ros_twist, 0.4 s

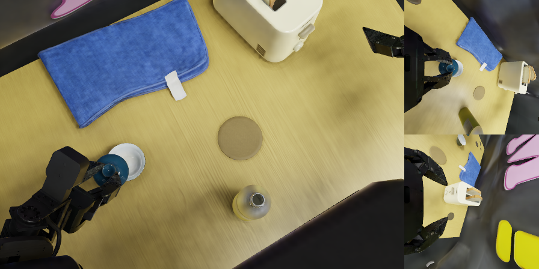R 377 -436 224, 75 31 -58, 39 -92 1, 95. L 350 140 128, 29 -50 -82, -87 -50 0, 27. Camera 165 31 993, 19 -10 -98, -47 -88 0

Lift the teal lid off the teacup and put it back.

right_twist: {linear: {x: 0.000, y: 0.000, z: 0.000}, angular: {x: 0.00, y: 0.00, z: 0.00}}
right_gripper: {position: 0.095}
left_twist: {linear: {x: -0.085, y: 0.142, z: 0.113}, angular: {x: 0.00, y: 0.00, z: 0.00}}
left_gripper: {position: 0.017}
